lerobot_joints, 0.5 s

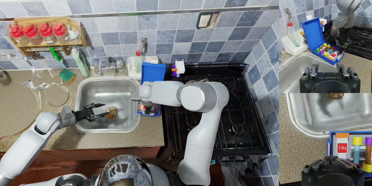R joints -114 -86 59 104 100 -35 -25, 409 -86 46, 0 -2 -100, 98 -18 0, 2. L joints 143 -9 -101 -127 -69 25 34, 388 152 196, 41 -77 -50, -88 -47 0, 52. Camera 21 -42 1143, 43 1 -90, -3 -100 -2
{"right_j1.pos": -113.9, "right_j2.pos": -85.5, "right_j3.pos": 59.3, "right_j4.pos": 103.8, "right_j5.pos": 100.2, "right_j6.pos": -35.1, "right_j7.pos": -25.2, "right_grip.pos": 2, "left_j1.pos": 142.5, "left_j2.pos": -8.9, "left_j3.pos": -100.7, "left_j4.pos": -127.0, "left_j5.pos": -68.7, "left_j6.pos": 24.7, "left_j7.pos": 34.5, "left_grip.pos": 51}

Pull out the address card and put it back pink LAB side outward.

{"right_j1.pos": -108.9, "right_j2.pos": -84.8, "right_j3.pos": 59.9, "right_j4.pos": 104.1, "right_j5.pos": 88.5, "right_j6.pos": -30.2, "right_j7.pos": -36.2, "right_grip.pos": 0, "left_j1.pos": 142.5, "left_j2.pos": -8.9, "left_j3.pos": -100.7, "left_j4.pos": -127.0, "left_j5.pos": -68.7, "left_j6.pos": 24.7, "left_j7.pos": 34.5, "left_grip.pos": 51}
